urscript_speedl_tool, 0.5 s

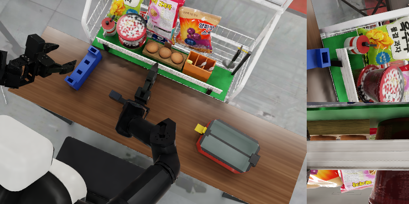R 19 1157 434, 41 0 91, 0 -100 0, 41. L -318 1046 449, 46 67 58, 78 1 -63, 92. Camera 1249, 0 97 24, 100 0 0

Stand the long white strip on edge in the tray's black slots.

speedl(in_tool([0.002, -0.017, 0.001, 0.00, 0.00, 0.00]), a=5) # right
rq_move(200) # right
speedl(in_tool([0.000, 0.000, 0.000, 0.00, 0.00, 0.00]), a=5) # left
rq_move(0) # left
